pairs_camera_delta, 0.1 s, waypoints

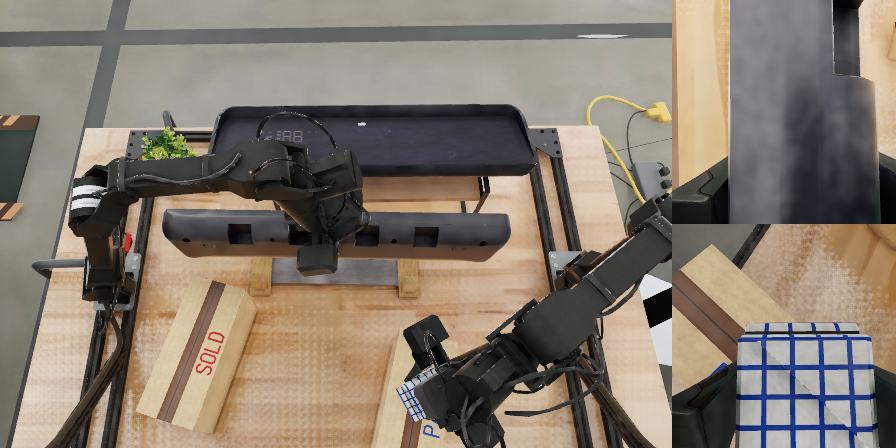R 126 254 764, -52 49 70, -47 -85 25, 54. L -2 20 892, 38 41 83, -3 90 -43, 54. Camera 1015, 0 -41 -91

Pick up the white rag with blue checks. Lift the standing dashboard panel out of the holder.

R: position x=-2 y=-1 z=-21 rotation rx=+0.1 ry=-0.6 rz=+0.8 grip=-14 | L: position x=+1 y=-22 z=-48 rotation rx=-7.8 ry=+2.6 rz=-1.9 grip=-14
